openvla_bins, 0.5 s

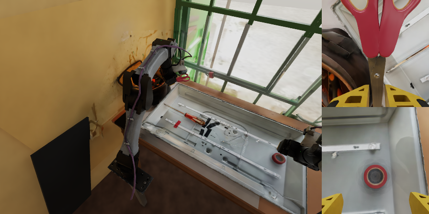R 545 188 611, 34 19 92, 82 42 -39, 66. L 51 -139 827, 20 47 86, 38 77 -51, 12. Camera 722, 0 -66 -75

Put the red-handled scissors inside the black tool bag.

128 128 128 128 128 128 182 83 108 148 131 101 90 0
